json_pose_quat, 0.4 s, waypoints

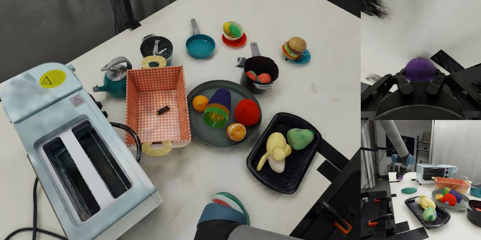R 339 472 35, -23 42 -88, -75 -65 -12, 71. Camera 410 249 677, 35 -30 -89, -65 -76 0
{"arm": {"position": [0.339, 0.472, 0.035], "rotation": [0.153, -0.888, 0.388, 0.195], "gripper": 0.071}}

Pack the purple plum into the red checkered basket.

{"arm": {"position": [0.363, 0.403, 0.117], "rotation": [0.154, -0.888, 0.388, 0.194], "gripper": 0.030}}
